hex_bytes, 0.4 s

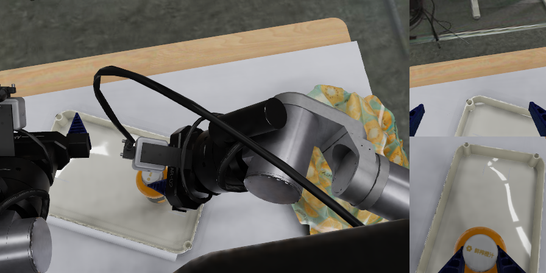R -82 792 174, -67 74 3, 5 0 100, 30. L -259 773 262, -3 58 82, 100 1 3, 103. Camera 957, 0 96 29, 100 0 0

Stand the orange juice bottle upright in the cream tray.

7A57FF865800800800FFF800800800800800800000
